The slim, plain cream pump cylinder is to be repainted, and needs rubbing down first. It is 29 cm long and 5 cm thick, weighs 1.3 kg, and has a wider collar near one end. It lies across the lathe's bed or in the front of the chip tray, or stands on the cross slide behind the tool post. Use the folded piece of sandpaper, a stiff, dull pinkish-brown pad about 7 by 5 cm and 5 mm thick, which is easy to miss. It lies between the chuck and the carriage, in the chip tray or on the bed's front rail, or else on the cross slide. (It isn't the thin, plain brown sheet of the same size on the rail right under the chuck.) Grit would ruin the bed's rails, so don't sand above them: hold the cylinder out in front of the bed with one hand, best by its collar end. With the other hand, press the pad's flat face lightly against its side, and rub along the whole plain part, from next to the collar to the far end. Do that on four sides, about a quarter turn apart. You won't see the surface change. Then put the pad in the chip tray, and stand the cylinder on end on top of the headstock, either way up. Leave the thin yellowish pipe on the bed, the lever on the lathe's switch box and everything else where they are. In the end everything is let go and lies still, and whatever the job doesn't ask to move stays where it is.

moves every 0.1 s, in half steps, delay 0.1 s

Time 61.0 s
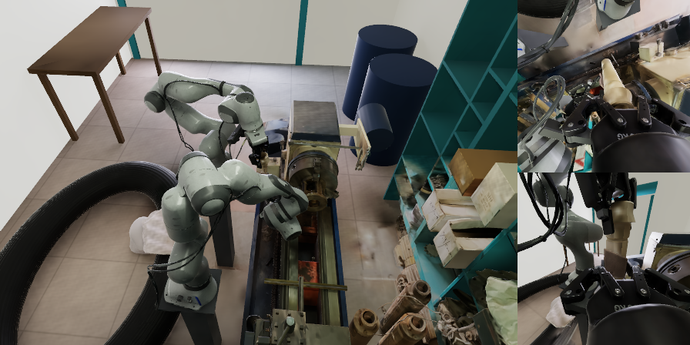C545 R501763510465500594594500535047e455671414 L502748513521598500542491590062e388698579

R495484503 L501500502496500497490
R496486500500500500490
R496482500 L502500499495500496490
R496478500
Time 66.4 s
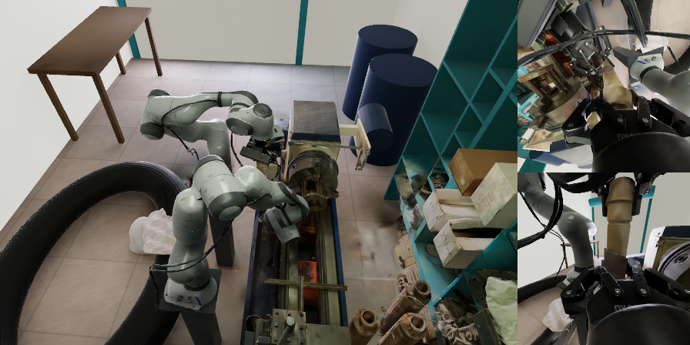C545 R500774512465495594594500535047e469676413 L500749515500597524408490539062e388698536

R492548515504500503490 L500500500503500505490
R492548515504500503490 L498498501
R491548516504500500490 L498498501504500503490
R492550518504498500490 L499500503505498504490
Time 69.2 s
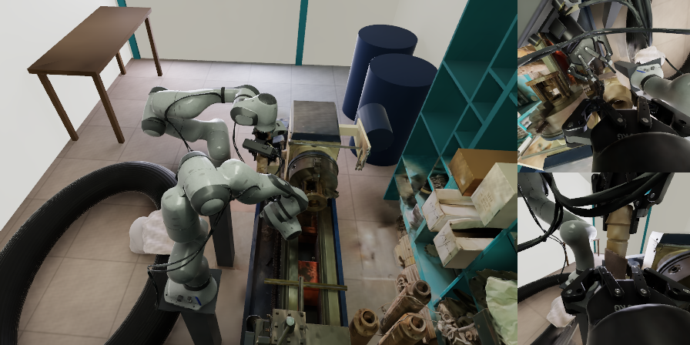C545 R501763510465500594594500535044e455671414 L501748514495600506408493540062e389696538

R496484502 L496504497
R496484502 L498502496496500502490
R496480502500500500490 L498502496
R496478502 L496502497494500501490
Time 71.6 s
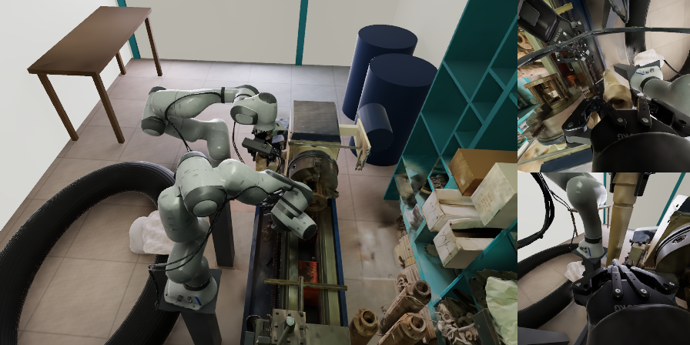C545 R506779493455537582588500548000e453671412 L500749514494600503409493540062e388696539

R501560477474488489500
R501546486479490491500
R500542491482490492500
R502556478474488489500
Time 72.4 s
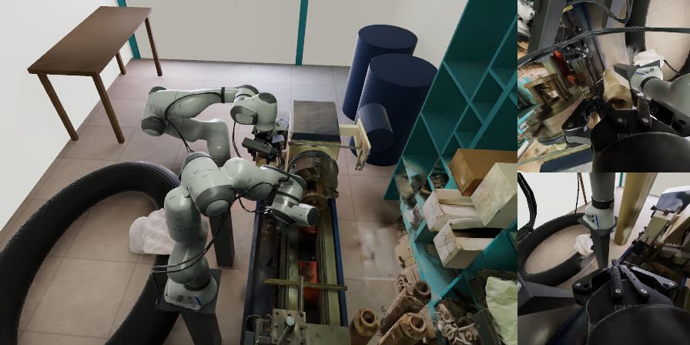C545 R507799486452566558580505560000e459672414 L500749514494600503409493540062e388696539

R501546490482490492500
R505556475475488488500
R500548484479490491500
R500546491479490491500
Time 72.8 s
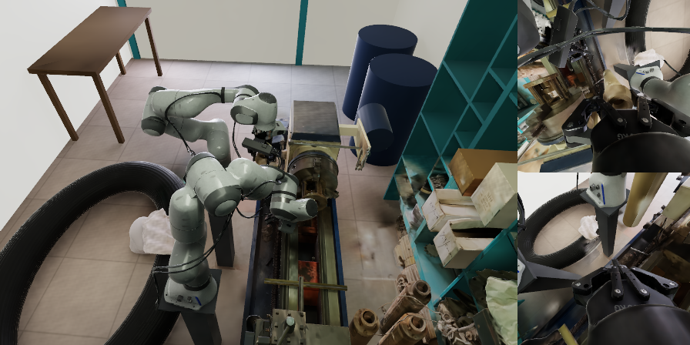C545 R507810483453578542575509565000e463674415 L500749514494600503409493540062e388696539

R506554477474488489500
R502546483479490491500
R493548488484492491500
R491552475482488487500
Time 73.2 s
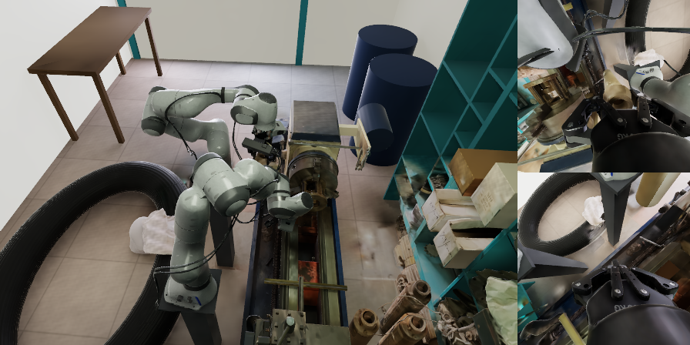C545 R508820480456586527571514569000e469677417 L500749514494600503409493540062e388696539

R484556479479488486500
R481560485482488487500
R484558475482486487500
R480562475482488487500
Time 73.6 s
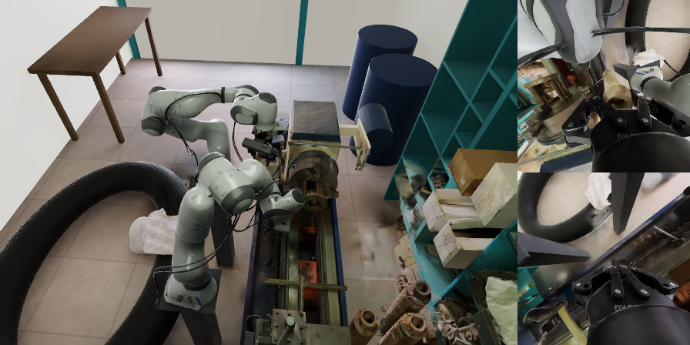C545 R504831476463592511565517574000e472679420 L500749514494600503409493540062e388696539

R479564477482488484500
R480562476482486483500
R480560476482486484500
R481562478482486484500
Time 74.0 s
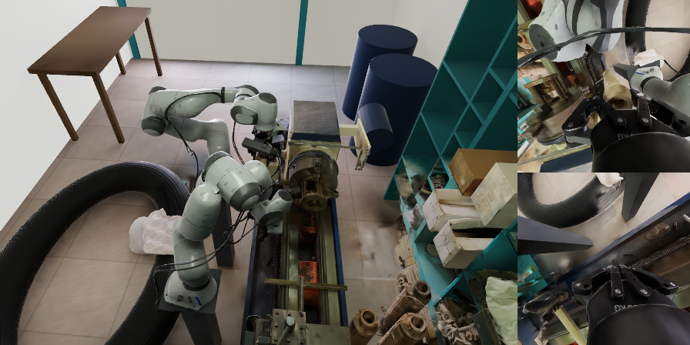C545 R500844472472596496560520578000e476683427 L500749514494600503409493540062e388696539

R484562475481486485500
R481560478481488485500
R482560480482488484500
R486560478482486483500
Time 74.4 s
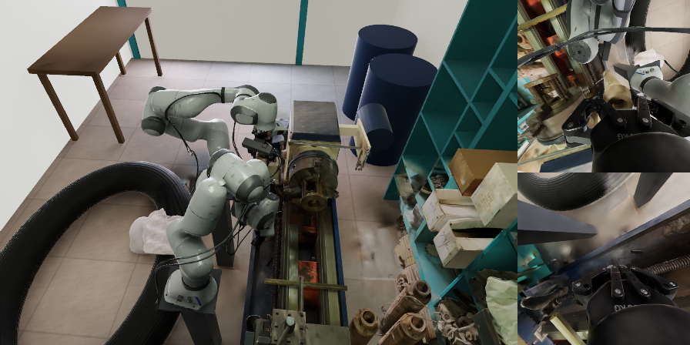C545 R495856467483597481554525581000e478690440 L500749514494600503409493540062e388696539

R483560477482486484500
R483560482482486484500
R488562477482486483500
R489558479484486484500
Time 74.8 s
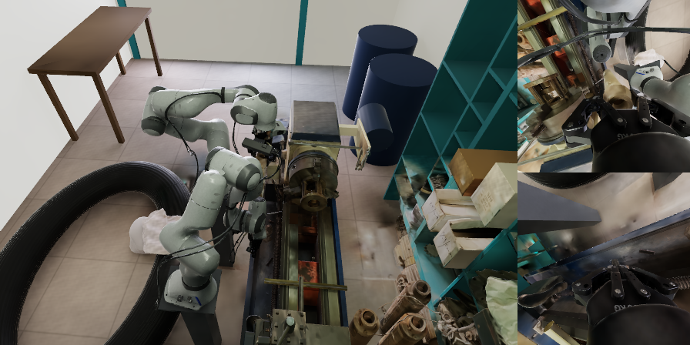C545 R491869463496594467548531582000e473700456 L500749514494600503409493540062e388696539

R507558483487488480500
R530556484488490474500
R535550485492492477500
R533548489495492478500
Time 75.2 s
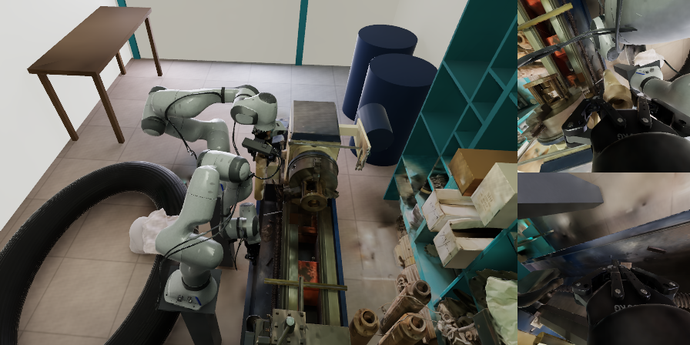C545 R493881459513590459545532583000e462714473 L500749514494600503409493540062e388696539

R544544485494494476500
R551546486493494474500
R543552488495494473500
R546550489495492473500
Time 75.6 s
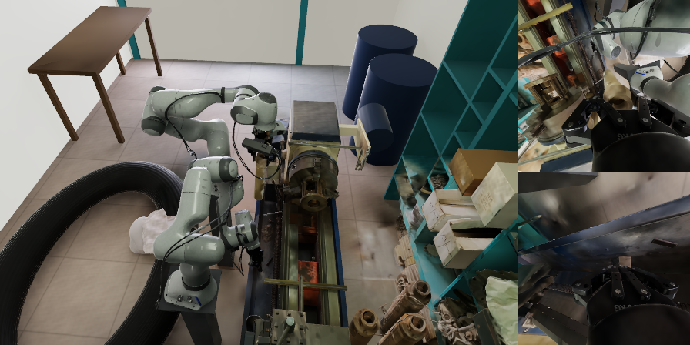C545 R501891456529584455546528584000e449731483 L500749514494600503409493540062e388696539

R548544488495492473500
R547548490494494476500
R549548489495494478500e459594500
R546544489496496480500
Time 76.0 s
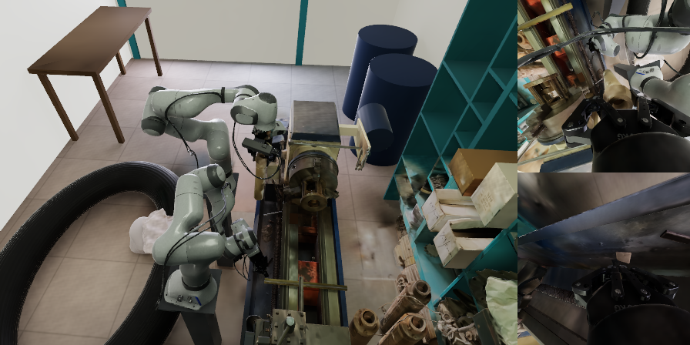C545 R510901453546576454546524585000e436751487 L500749514494600503409493540062e388696539

R544540490498498488500
R538532495499498494500
R537526496
R522516495
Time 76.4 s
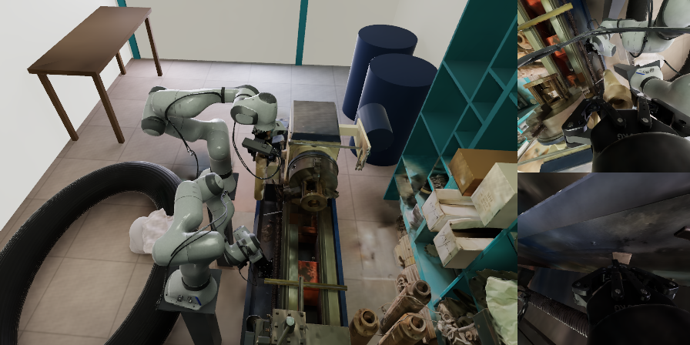C545 R519909451553571454546521586000e434765486 L500749514494600503409493540062e388696539

R515514499
R513512500
R517516498
R516516496
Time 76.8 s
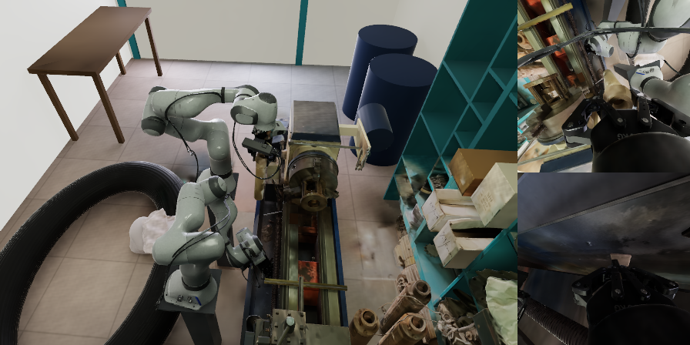C545 R522913450553571454546521586000e437768485 L500749514494600503409493540062e388696539

R511506499
R505506502
R504508500
R504512500
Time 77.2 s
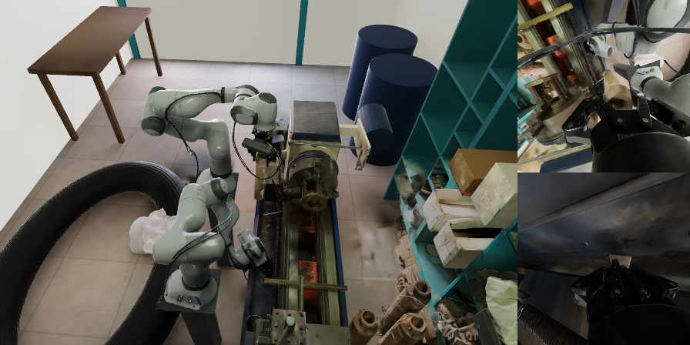C545 R524915450553571454546521586000e439770484 L500749514494600503409493540062e388696539

R504512498
R502510499e518502499
R502506499e515498499
R502506499
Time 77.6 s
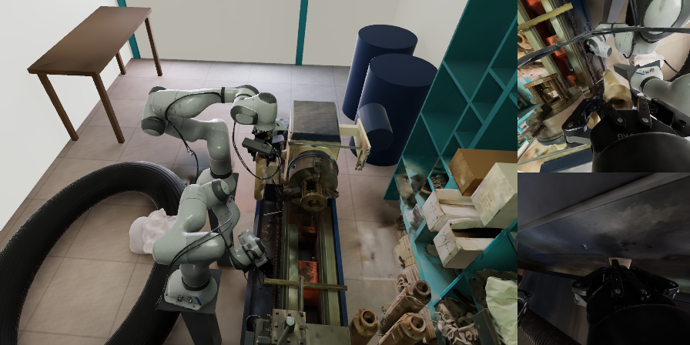C545 R525916450554570454546522586000e440772484 L500749514494600503409493540062e388696539

R500506500
R498506501
R498506501
R498506501
R498506501
R498506501
R498506501
R498506501
R498506501
R498506501
R498506501
R485508506506502506500
R470510512513502511500
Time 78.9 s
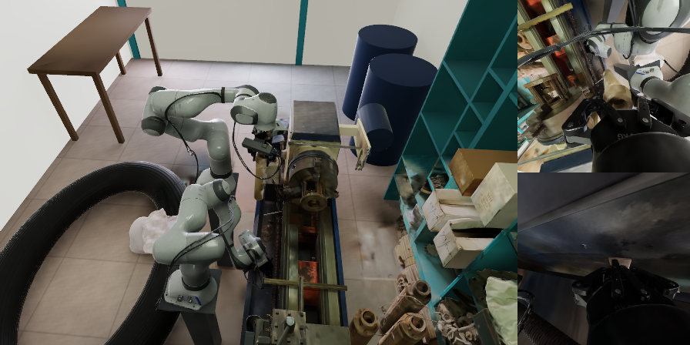C545 R525916450554571454546521586000e441771484 L500749514494600503409493540062e388696539

R450510516519502519500
R437510518521502523500
R433512516521502523500
R445504512520502521500
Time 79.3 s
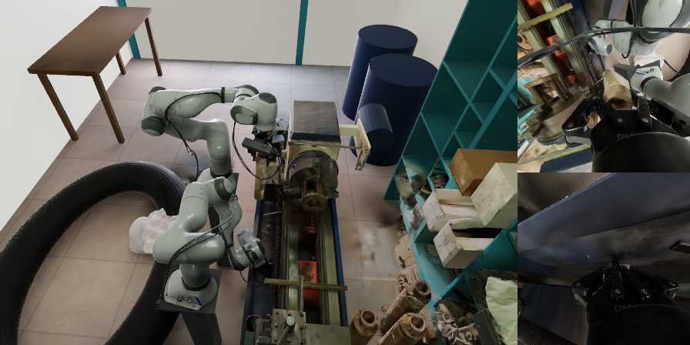C545 R516918453544582463545516588000e443767485 L500749514494600503409493540062e388696539

R443504513523502522500
R441504514521504523500
R449502511518502520500
R500500500500500500500
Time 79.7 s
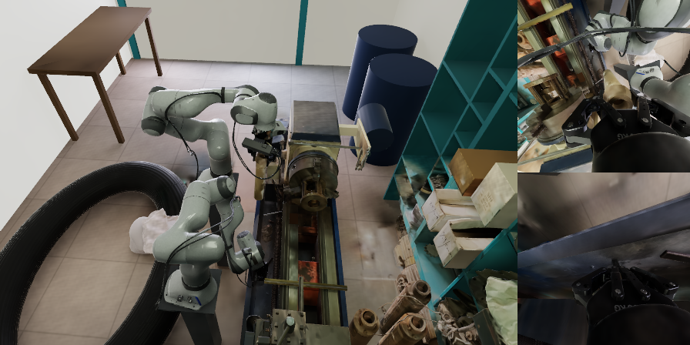C545 R508918455534590473544510589000e446765485 L500749514494600503409493540062e388696539

R500500500500500500500
R515502510497498495500
R485502515
R497500499
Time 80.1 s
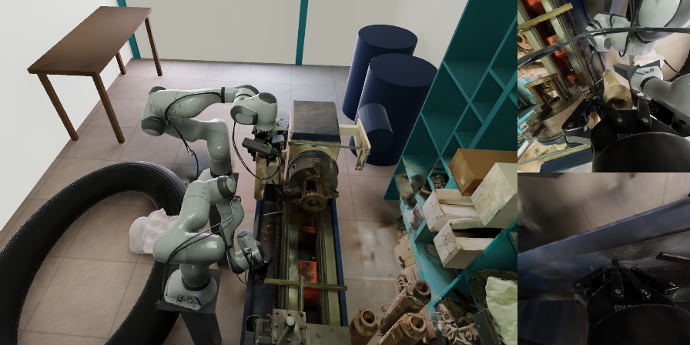C545 R508918456534590474543510590000e446765485 L500749514494600503409493540062e388696539

R504498500
R505498497
hold
hold
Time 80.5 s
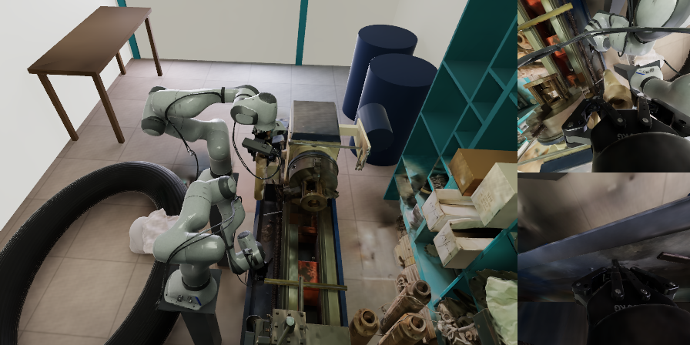C545 R508918456533591474543509590000e447765485 L500749514494600503409493540062e388696539

hold
R503486501500502500540
R507472501499502498540
R519470494493502492540
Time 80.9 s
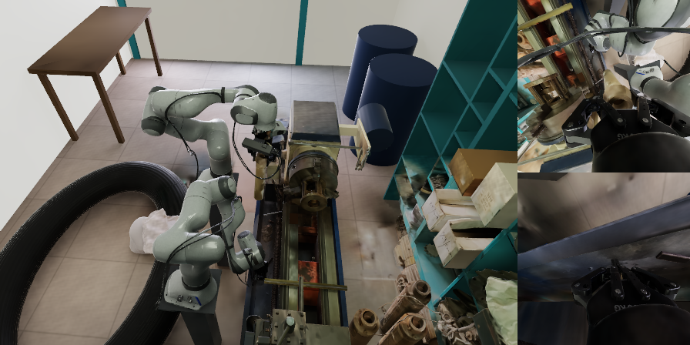C545 R508917456533591475544509589007e447764485 L500749514494600503409493540062e388696539

R530478488487504484540
R537492489483504477540
R541498492484504475540
R543500488484506475540
